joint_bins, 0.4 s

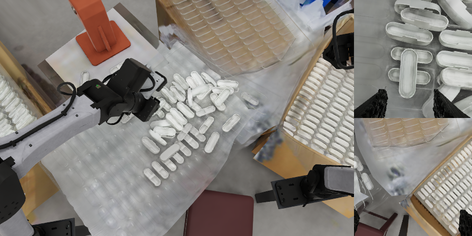R joints -13 78 99 -85 -7 -13, 275 -438 309, 45 2 -89, 3 -100 -1, 94. L joints -48 115 89 -37 4 -2, 314 24 99, 25 -40 -88, -76 -65 8, 45. Camera -1 0 830, 33 -6 -94, -17 -99 0

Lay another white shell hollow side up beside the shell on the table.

128 128 128 128 128 128 255 128 146 140 130 129 135 126
